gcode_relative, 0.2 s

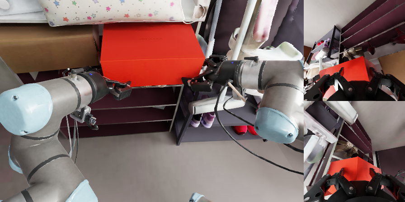R 490 -189 721, 60 65 -47, -77 64 -9, 88. L 475 49 720, 74 -42 -52, 55 83 11, 88. Camera 76 0 1121, 59 -10 -80, -11 -99 5

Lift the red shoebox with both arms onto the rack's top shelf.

T1 G91 G1 X11.4 Y0.0 Z-0.9 A0.0 B0.0 C0.0 S87.5
T2 G91 G1 X11.3 Y-0.2 Z-0.9
